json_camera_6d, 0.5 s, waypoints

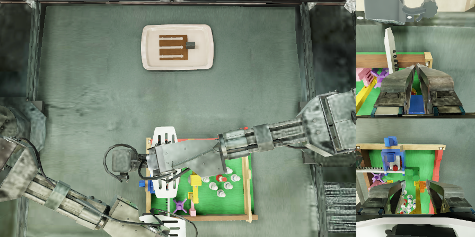R -24 111 714, -2 18 98, -3 -98 18, 37. L -58 270 762, -1 18 98, -100 1 -2, 0. Camera 858, 2 -18 -98
{"right": {"position": [-0.024, 0.111, 0.714], "rotation": [-0.999, 0.024, -0.030, -0.029, -0.983, 0.184], "gripper": 0.037}, "left": {"position": [-0.058, 0.270, 0.762], "rotation": [0.015, 0.983, -0.180, -1.000, 0.013, -0.015], "gripper": 0.000}}

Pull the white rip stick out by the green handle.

{"right": {"position": [-0.023, 0.114, 0.728], "rotation": [-1.000, 0.026, -0.017, -0.029, -0.983, 0.183], "gripper": 0.038}, "left": {"position": [-0.064, 0.269, 0.781], "rotation": [0.014, 0.987, -0.162, -0.999, 0.006, -0.052], "gripper": 0.000}}
